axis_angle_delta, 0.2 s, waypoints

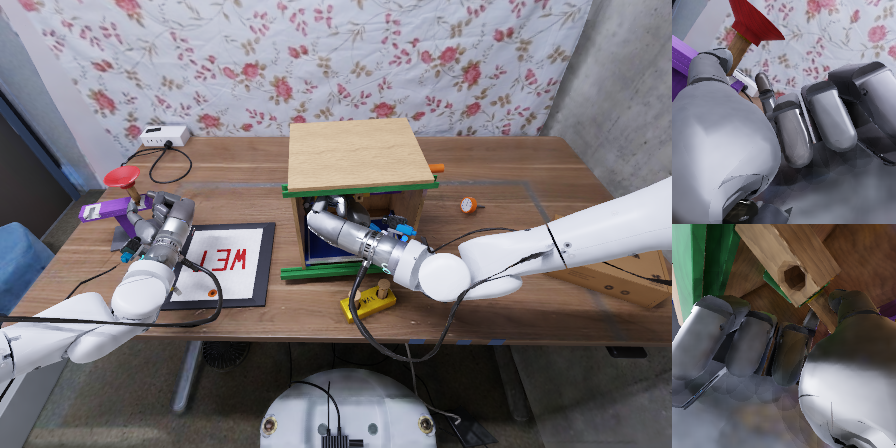R 516 53 213, 90 14 41, 15 -99 0, 14, tips -54 -152 226, -54 -174 228, -20 -142 134, -1 -145 130, 17 -145 120. L 546 459 146, 51 74 43, 82 -57 -1, 31, tips -76 147 216, -76 188 216, -35 150 115, -16 152 116, 7 157 113. Camera 42 28 609, 68 1 -74, 0 -100 -1

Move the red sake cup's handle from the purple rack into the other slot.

right position: 0.8 -0.3 -0.5; rotation: 0.45 0.89 0.03 1.2; gripper: 0.0; thumb: 0.0 0.0 0.0
left position: 2.0 1.9 0.4; rotation: -0.36 -0.46 0.81 1.0; gripper: 3.3; thumb: 0.0 0.1 0.0; index: 0.0 0.0 0.0
